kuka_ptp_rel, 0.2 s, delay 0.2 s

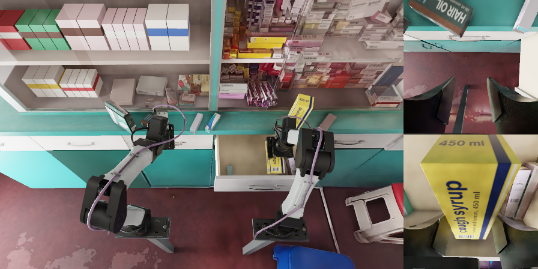R joints -9 116 60 -18 -4 -10, 348 -322 149, 27 2 -96, 2 -100 -1, 64. L joints -15 77 46 -16 -11 -12, 338 209 310, 70 2 -71, 3 -100 -1, 54. Camera -165 26 1185, 53 2 -85, 2 -100 -1

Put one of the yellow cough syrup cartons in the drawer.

R: PTP_REL {A1 -0.53, A2 2.18, A3 -2.07, A4 3.89, A5 -0.15, A6 -0.43}
R: GRIP(59.1)
L: GRIP(54.6)
